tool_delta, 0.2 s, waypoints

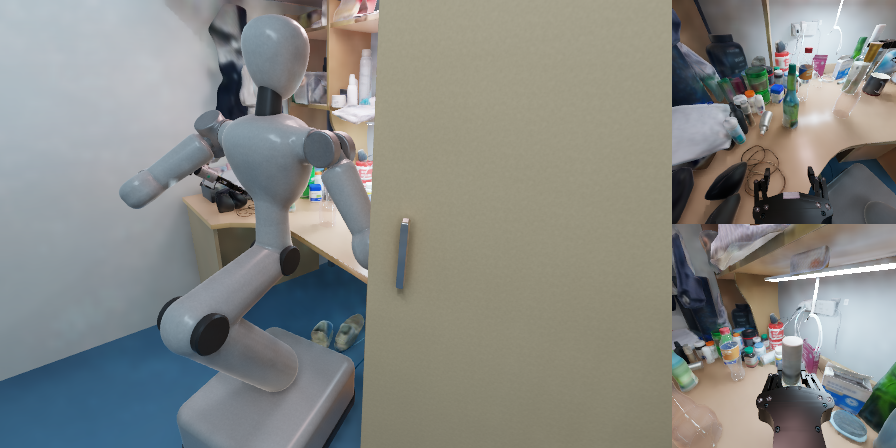R 202 341 1400, 5 7 100, 100 0 -5, 32. L -431 456 1481, 68 58 45, 55 1 -84, 69. Camera 769, 0 39 92, 100 0 0

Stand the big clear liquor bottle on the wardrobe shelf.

R507501499500500500468
